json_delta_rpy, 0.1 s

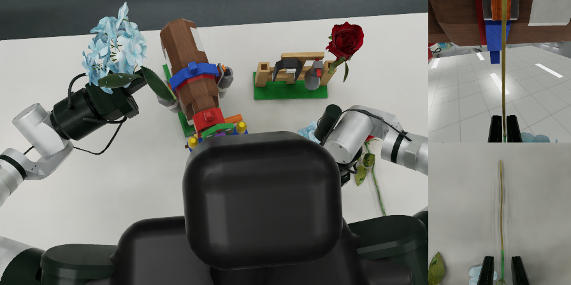R 187 -258 79, -29 9 -95, 27 96 1, 18. L 394 144 362, 40 -90 18, 92 40 -2, 3. Camera 60 26 1192, 22 -2 -98, -8 -100 0

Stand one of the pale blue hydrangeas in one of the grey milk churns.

{"right": {"position": {"x": 0.3, "y": -0.3, "z": 0.4}}, "left": {"grip": 0.00}}
